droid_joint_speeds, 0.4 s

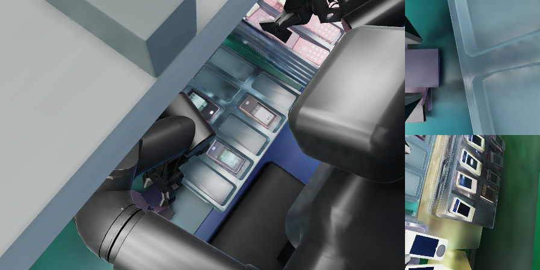R joints 22 -9 -26 -152 12 71 50, 361 -340 224, 79 19 -58, 24 -97 2, 107. L joints -88 8 -132 -102 67 78 -11, 319 184 30, 1 48 -88, -98 18 8, 62. Camera 146 206 944, 18 -24 -95, -80 -60 0

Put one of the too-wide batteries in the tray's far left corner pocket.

[0.00, 0.00, 0.00, 0.00, 0.00, 0.00, 0.00, 0.00, 0.02, -0.01, 0.01, 0.03, 0.01, 0.01, 0.00, 0.61]
